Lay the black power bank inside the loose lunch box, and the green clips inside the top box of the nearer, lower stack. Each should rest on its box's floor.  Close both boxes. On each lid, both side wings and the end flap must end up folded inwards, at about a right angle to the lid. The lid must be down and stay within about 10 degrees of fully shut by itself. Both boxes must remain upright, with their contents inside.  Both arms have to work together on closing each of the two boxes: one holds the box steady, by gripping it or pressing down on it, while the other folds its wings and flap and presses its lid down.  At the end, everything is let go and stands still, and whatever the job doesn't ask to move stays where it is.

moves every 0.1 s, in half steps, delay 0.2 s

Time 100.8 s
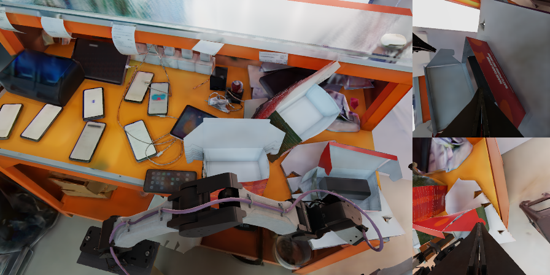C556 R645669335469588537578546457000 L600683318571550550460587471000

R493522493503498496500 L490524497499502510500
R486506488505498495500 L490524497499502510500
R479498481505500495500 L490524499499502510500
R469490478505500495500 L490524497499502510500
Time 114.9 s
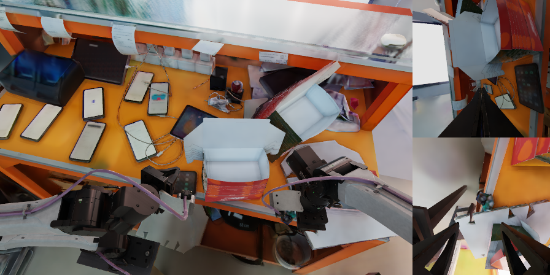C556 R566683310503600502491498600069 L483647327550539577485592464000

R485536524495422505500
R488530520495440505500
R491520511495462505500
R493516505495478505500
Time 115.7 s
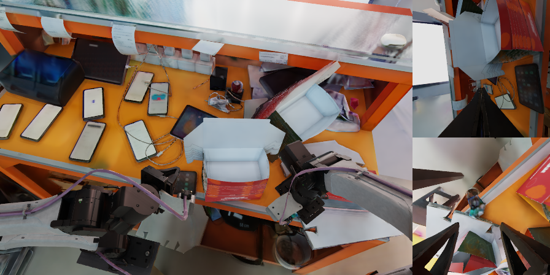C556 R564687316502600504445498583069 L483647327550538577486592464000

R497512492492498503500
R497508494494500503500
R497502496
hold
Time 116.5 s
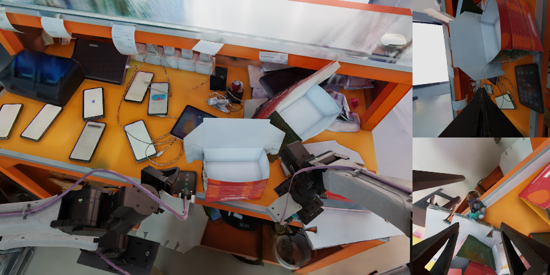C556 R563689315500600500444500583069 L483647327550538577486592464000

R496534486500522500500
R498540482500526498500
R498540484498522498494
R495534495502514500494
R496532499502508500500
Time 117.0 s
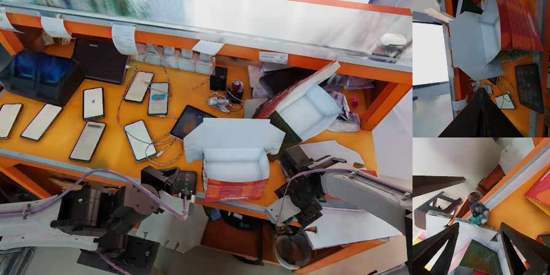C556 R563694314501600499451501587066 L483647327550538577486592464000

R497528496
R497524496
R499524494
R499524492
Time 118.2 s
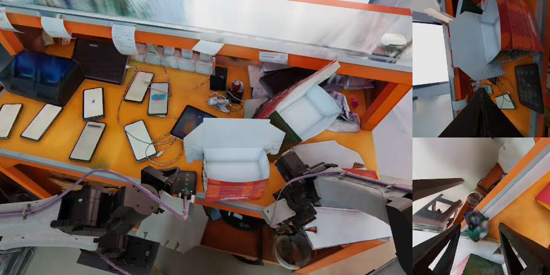C556 R563701314500600501454499589064 L483647327550538577486592464000

R501502496
hold
hold
R502500500500500500495
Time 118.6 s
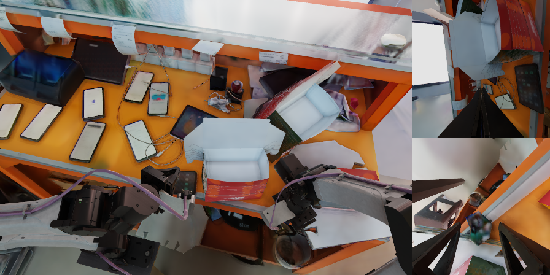C556 R563701313500600500454500589064 L483647327550538577486592464000

R502500500500500500495
R500500500500500500494
R500500500500500500494
R500500500500500500494
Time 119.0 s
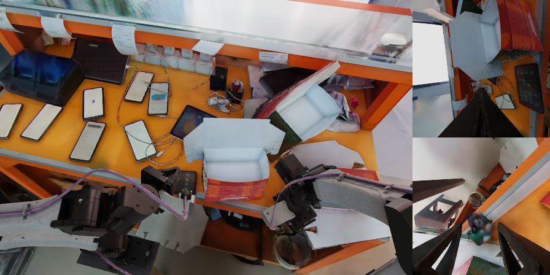C556 R563701313500600500455500589058 L483647327550538577486592464000

R500500502500500500494
R500500502500500500494
R500500502500500500494
hold
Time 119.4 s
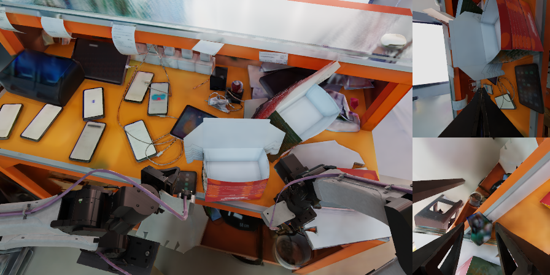C556 R563701313500600500455500589049 L483647327550538577486592464000

hold
hold
hold
hold
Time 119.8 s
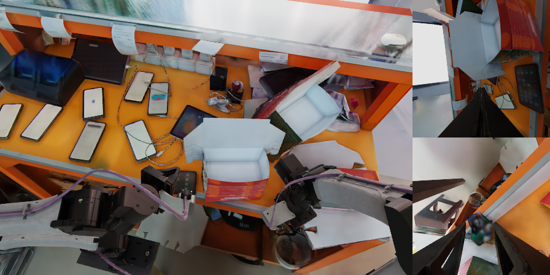C556 R563701313501600500455501589046 L483647327550538577486592464000

R500498502502500500495
R500498500502500500495
R500498500502500500494
R500498500500500500494
R500498500500500500495
R500498500500500500507
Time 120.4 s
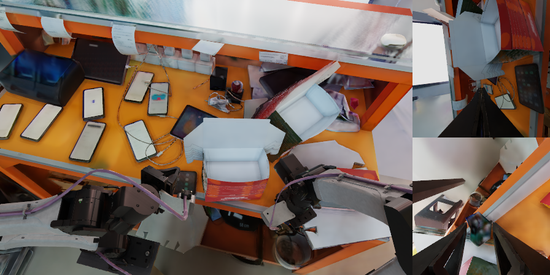C556 R563701313501600500455500589043 L483647327550538577486592464000

hold
hold
hold
hold
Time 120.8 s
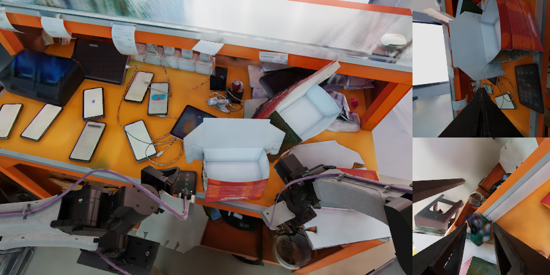C556 R563701313501600500455500589043 L483647327550538577486592464000

R503480504
R503462510
R502434518
R501410526
R504394528
R509386523
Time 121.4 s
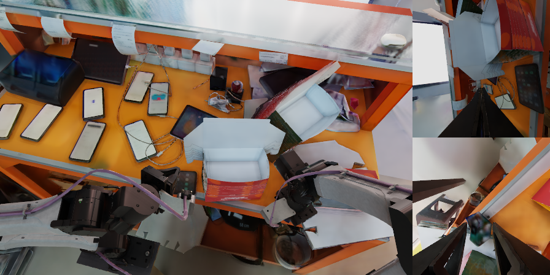C556 R562695316500600501455499589043 L483647327550538577486592464000

R508386515496500499500
R508384511496504501500
R501384506499514504500
R495384505501522510500
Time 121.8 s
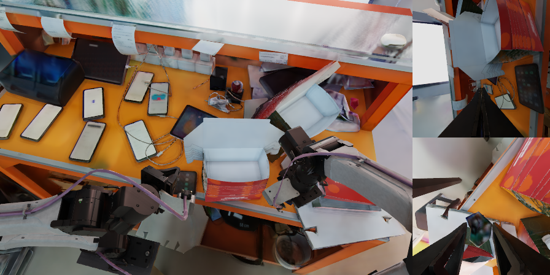C556 R561677323499600504456496590043 L483647327550538577486592464000

R484388502504532514500
R474390503506538517500
R456408506507538519500
R443424510507538519500
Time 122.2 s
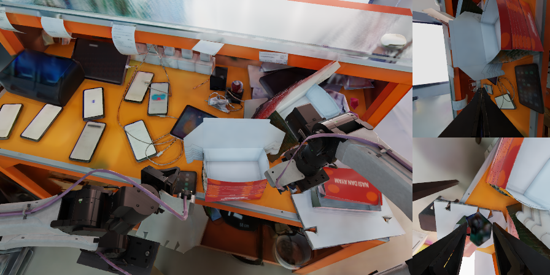C556 R559660327495599509467490594043 L483647327550538577486592464000

R423454510506532517500
R413478516504530518500
R428500518500524512500
R427508526502524512500
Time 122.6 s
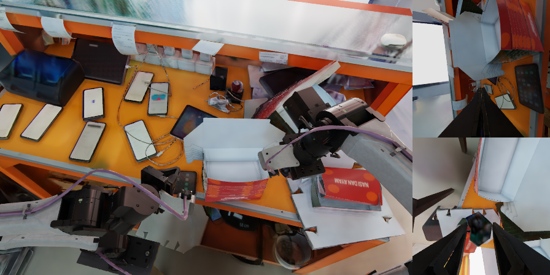C556 R550650329490598516482483597043 L483647327550538577486592464000

R424504532506522513500
R420500533510520513500
R441498530510516511500
R451498529509514509500
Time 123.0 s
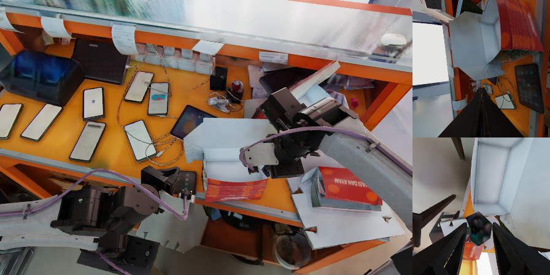C556 R539652330488598515491484598043 L483647327550538577486592464000

R457498528509514509500
R456498530509512507500
R457498526507510507500
R463498527507508507500
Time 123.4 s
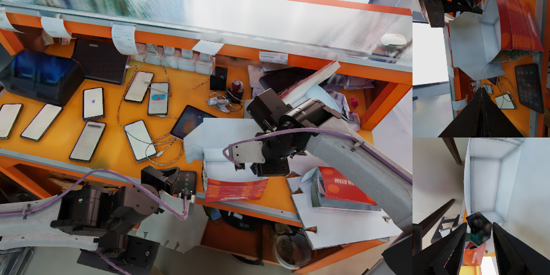C556 R534653332487598517497482598043 L483647327550538577486592464000

R469496522507506507500
R471496522507506507500
R469496522509506507500
R467498523509506507500
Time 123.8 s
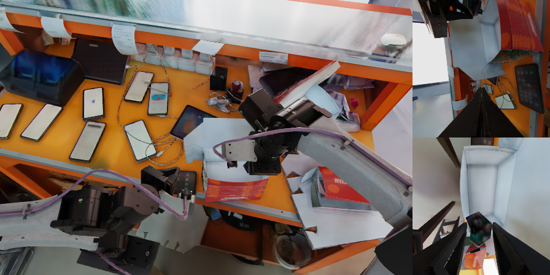C556 R531653333486597518500482598043 L483647327550538577486592464000

R469498522509504505500
R475496522507504505500
R481494521507502505500
R484494518507502505500
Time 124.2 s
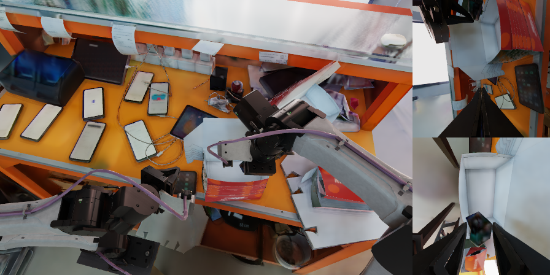C556 R528654333486597519501481598043 L483647327550538577486592464000

R486494516507502505500
R486494516507502505500
R486494514504500503500
R489496511
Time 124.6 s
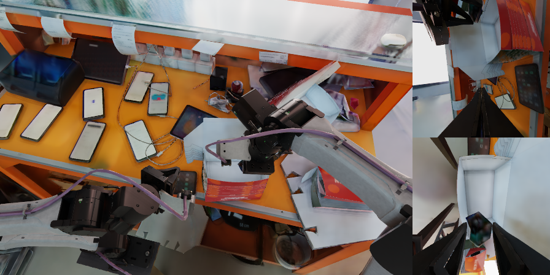C556 R528653334485597520502480598043 L483647327550538577486592464000

R493500505
hold
hold
hold
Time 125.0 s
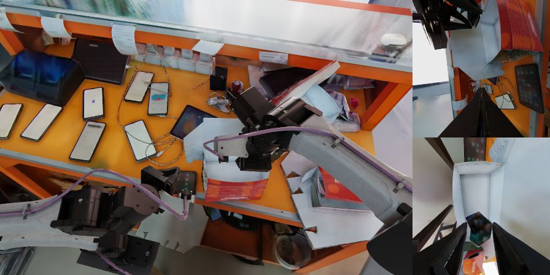C556 R526653336484596522502478598043 L483647327550538577486592464000

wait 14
R503526504494500501500
R503550510488498500500
R502568518484498500500
R497578525482496502500
R495574523487496506500
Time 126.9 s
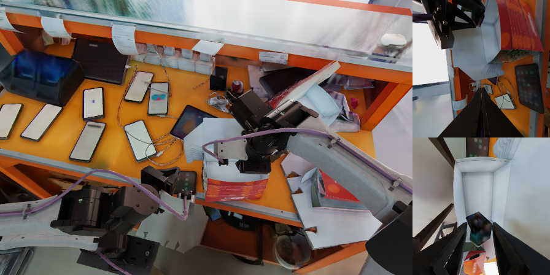C556 R527659336487598517501483599043 L483647327550538577486592464000

R490562517491496507500
R487540512495496509500
R486530514497496508500
R490528513497498508500
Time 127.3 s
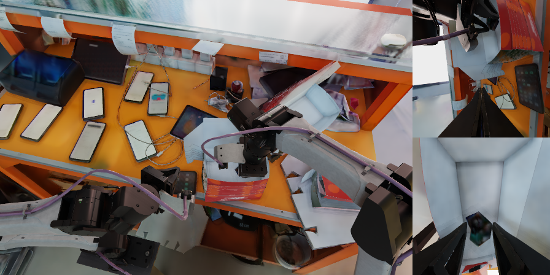C556 R527670337488599510501490599043 L483647327550538577486592464000

R494532513497498506500
R495532511497498504500
R495524509497498504500
R495520509499500506500
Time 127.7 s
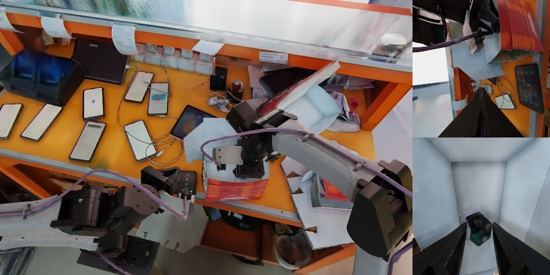C556 R526674338487599509500491600043 L483647327550538577486592464000

R495518507499500506500
R497520506
R495520507
R497516506
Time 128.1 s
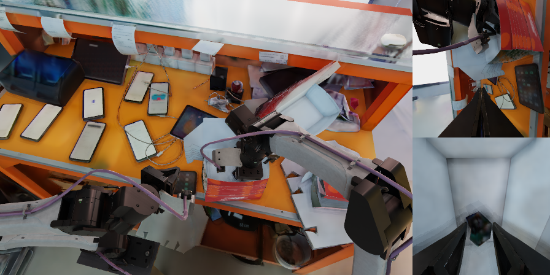C556 R526677339486599509500491600043 L483647327550538577486592464000

R497512506
R497508506
R497506506
R497508506
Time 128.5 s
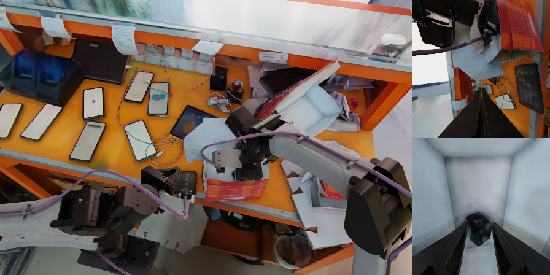C556 R526678339486599509500491600043 L483647327550538577486592464000

R497508506
R497506504
R497508504
R497506504
R497506504
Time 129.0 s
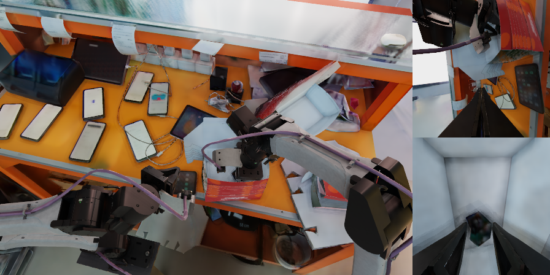C556 R526678339484598508501492600043 L483647327550538577486592464000

R499506504
R498504502
hold
hold
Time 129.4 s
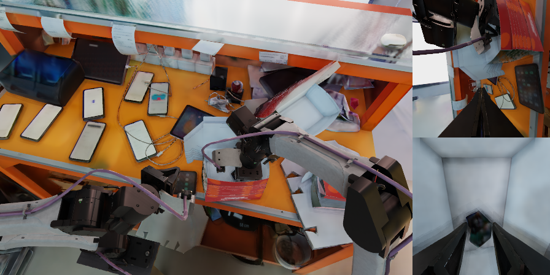C556 R526679339484598508500492600042 L483647327550538577486592464000

hold
R502500500500500498514
R502498500500500498509
R504496497
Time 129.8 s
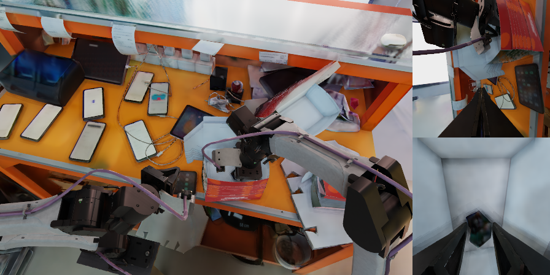C556 R525679340483598508500491600047 L483647327550538577486592464000

R503494494
R505470491500500498500
R505446491504500497500
R507422491
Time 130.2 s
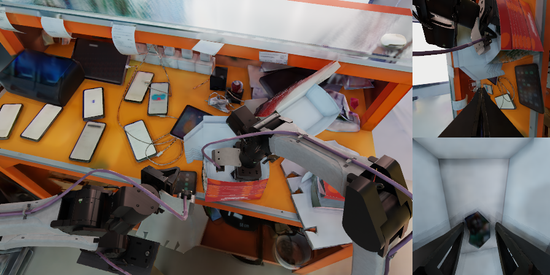C556 R525679340483598509500491600052 L483647327550538577486592464000

R505400495510500501500
R506386487516500502500
R507378477520500501500
R506370467524500501500 L536504499506500497500
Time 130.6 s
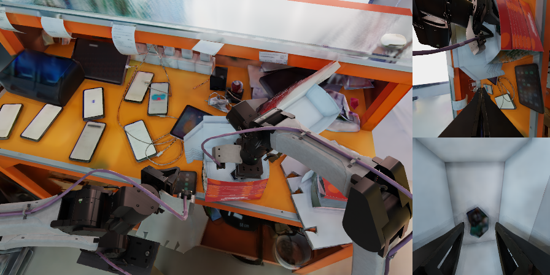C556 R526673340485598509500491600052 L483647327550538577486592464000

R502366469527502503500 L571510501509498493500
R500364498539508505495 L601516501515496490500
R499362526551512507495 L611514501516496486500
R497360551558510510491 L608498506517494478500
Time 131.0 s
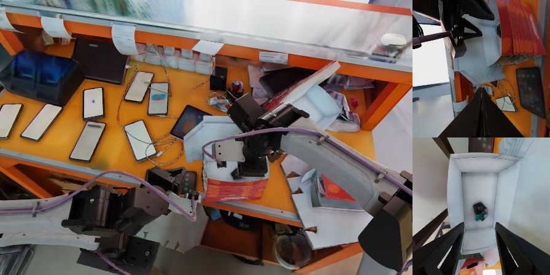C556 R525658336484597518498481598050 L491651327549538579483592466000

R493354566559508516493 L605484512516494472500
R488362574555500523492 L585484517513496474500
R488372574554494527495 L569482519509498477500
R490392558546492524500 L549478518507500479500
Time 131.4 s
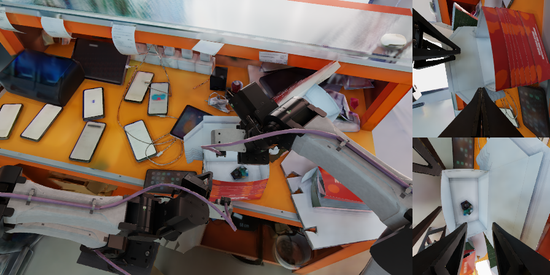C556 R523644343481590539501460592039 L507657328548533581484594471000

R494404547539492521500 L536478515506500483500
R494420527528494516500 L525478507504502487500
R496432515522496513500 L518480502503504492500
R499438506518498512500 L512484498501504494500
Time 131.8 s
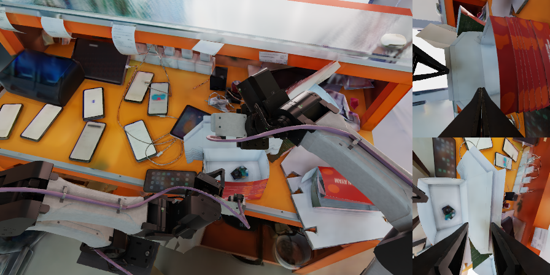C556 R522638351474582550501448585037 L513656330548528583490596474000

R501440504516498512500 L510486499
R500442502514500512500 L510488499
R500442502514500512500 L510488499
R500446502513500510500 L508490499
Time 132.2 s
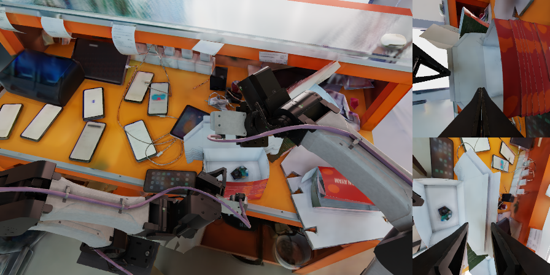C556 R521637351473581551500446584037 L513656330549527583491596474000

R500460502509500509500 L504494499
R499478504505500505500
R498496502
R498506502
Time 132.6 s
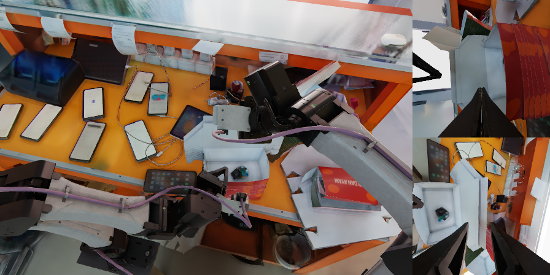C556 R522629351469577556503442581037 L514655330550526583492596474000

R498508500
R500508500
R500506500
R500508500
R500506500
R500506500
R500506500
R500506500
R500506500
R500506500
R500506500
R500506500
R500506500
R500506500
hold
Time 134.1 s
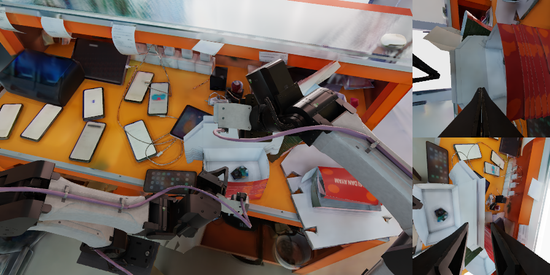C556 R521629352468577556503442581037 L514654330550526582492596474000

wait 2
L502514498
L505528495
L505530495
L503540496
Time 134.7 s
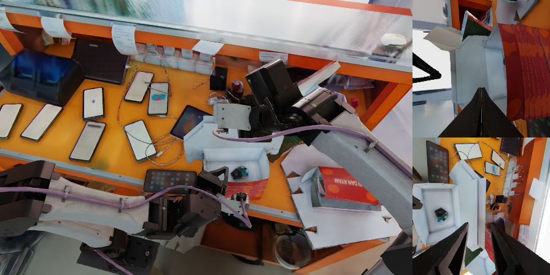C556 R522630352469577556503442581037 L515654330551525582493596474000

L501536496
L501536494
L499532494
L497530494
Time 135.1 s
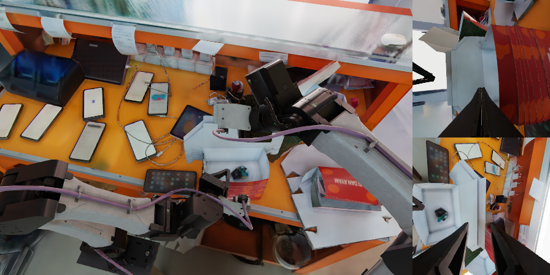C556 R522630352469577556503442581037 L516659330550526582492596474000

L497528494
L495530495
L495530495
L495524495
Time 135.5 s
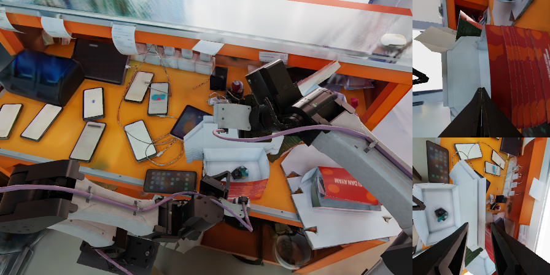C556 R522630352469577556503442581037 L516661330550526583493596474000

L495518495
L495514495
L493514495
L493516495
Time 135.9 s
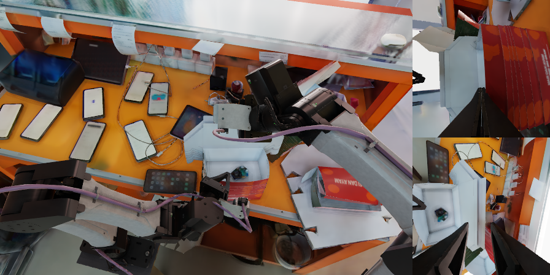C556 R522630352469577556503442581037 L516662330550525583494596474000

L493516495
L496516497
L496510499
L498506498
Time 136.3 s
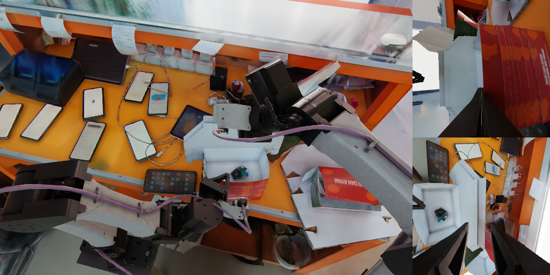C556 R522630352469577556503442581037 L515663330550525583493596475000

L498508498
L498508498
L498508500
L498506500
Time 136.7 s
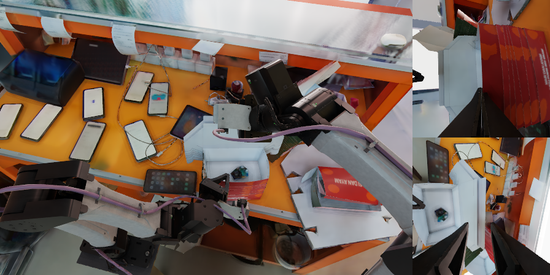C556 R521630352469577556503442582037 L515663330550525583494597475000

L498506500
L498506500
L498506500
L498506500
L498506500
L498506500
L498506500
L500506498
L500506498
L500506500
L498506500
L498506500
R492512513 L500506498
R487522524498500500500 L500506498
R485522526 L498506500
R484516528498502502500 L498506500
R483498526 L498504500
R482488529505500507500 L498504498
R483486526505500507500 L498504500
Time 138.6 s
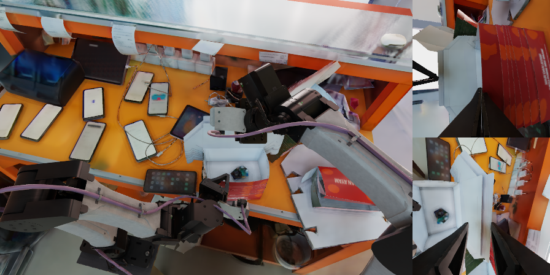C556 R520637354471581552501446584037 L515663330550525583494597475000

R487484524505500507500 L498504500
R488488520505500505491 L498504500
R490492517505500505491 L498504500
R490496519505500505495 L498504500
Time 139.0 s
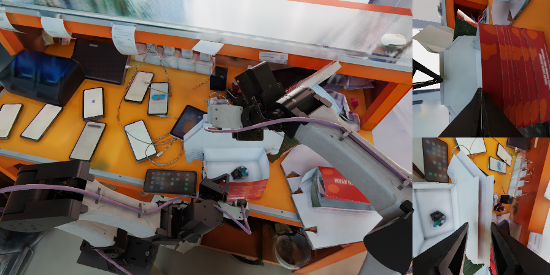C556 R519638357471581552502447585033 L515663330550525583494597475000

R492494519507500505500 L498504500
R492490517507500505500 L498504498
R494490513504500503500 L498504500
R493492511 L498504500
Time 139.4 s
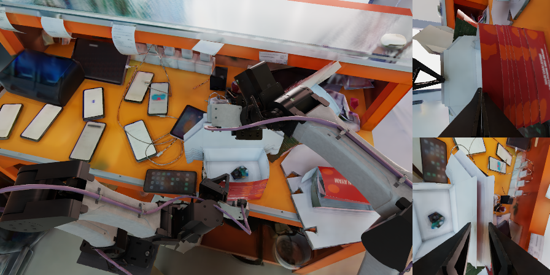C556 R519639358470580552503446584029 L515663330550525583494597475000

R495492509 L498504500
R495490509 L498504500
R495486509504500503500 L498504500
R495486507504500503500 L498504500
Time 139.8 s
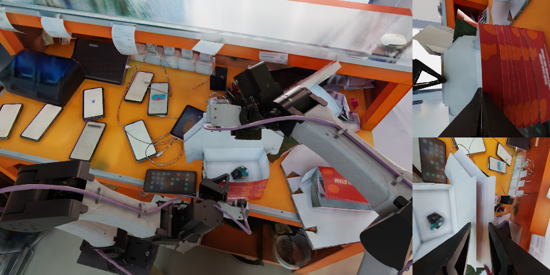C556 R519640358471581551502447585029 L515663330550525583494597475000

R497488506 L498504498
R498494502 L498504500
L498504500
L498504500
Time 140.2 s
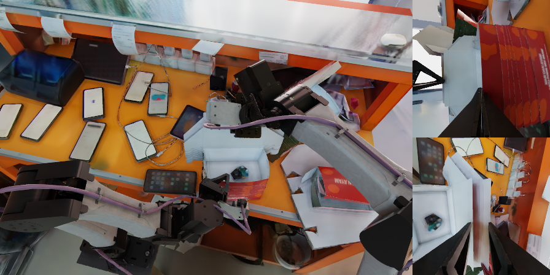C556 R518638359470579553503445584029 L515663330550525583494597475000

L498504500
R499488496500500500512 L498504500
R499476494500500500512 L498504500
R499482496496500501527 L498504500
